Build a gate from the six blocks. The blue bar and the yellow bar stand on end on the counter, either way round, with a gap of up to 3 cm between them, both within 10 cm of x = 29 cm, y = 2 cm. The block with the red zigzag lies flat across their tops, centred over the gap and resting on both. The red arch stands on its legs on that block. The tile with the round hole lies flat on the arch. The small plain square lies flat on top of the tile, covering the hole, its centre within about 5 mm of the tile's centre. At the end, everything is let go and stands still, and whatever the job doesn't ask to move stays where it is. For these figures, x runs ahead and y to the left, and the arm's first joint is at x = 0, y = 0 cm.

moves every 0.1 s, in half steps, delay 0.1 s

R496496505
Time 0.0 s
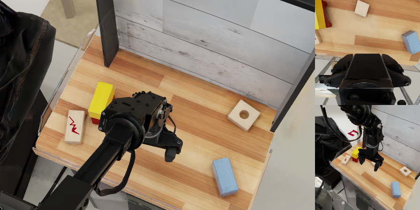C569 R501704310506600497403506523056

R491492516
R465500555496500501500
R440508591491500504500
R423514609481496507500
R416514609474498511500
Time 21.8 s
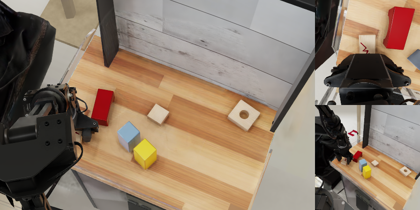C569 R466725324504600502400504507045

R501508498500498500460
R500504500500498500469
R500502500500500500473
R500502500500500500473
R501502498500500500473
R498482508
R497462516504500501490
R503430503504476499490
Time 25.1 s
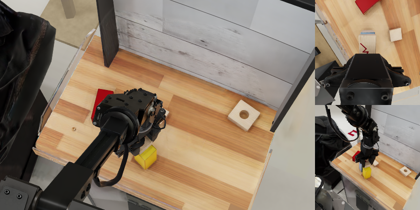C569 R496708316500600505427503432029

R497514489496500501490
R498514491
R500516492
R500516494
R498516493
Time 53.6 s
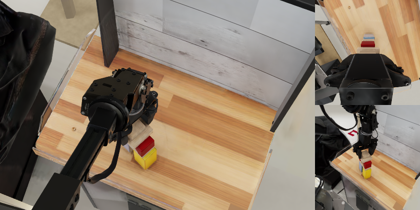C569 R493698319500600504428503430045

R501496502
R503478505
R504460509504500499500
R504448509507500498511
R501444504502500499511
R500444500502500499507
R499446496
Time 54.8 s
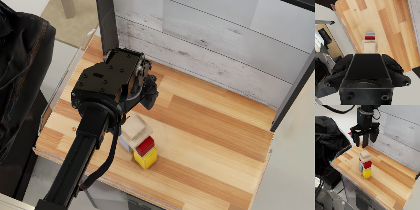C569 R492681318500600504429502430055

hold
R499496502
hold
hold
hold
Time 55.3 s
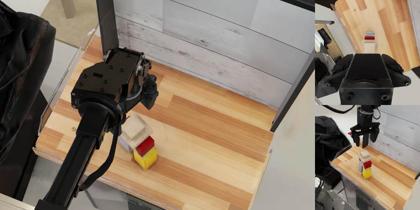C569 R493681318500600504429503430055

hold
hold
hold
hold
hold
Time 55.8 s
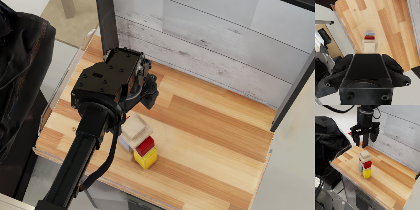C569 R493681318500600504429503430055

hold
hold
hold
hold
hold
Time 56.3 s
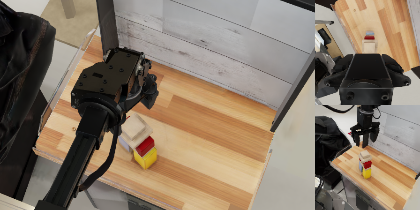C569 R493681318500600504429503430055

done
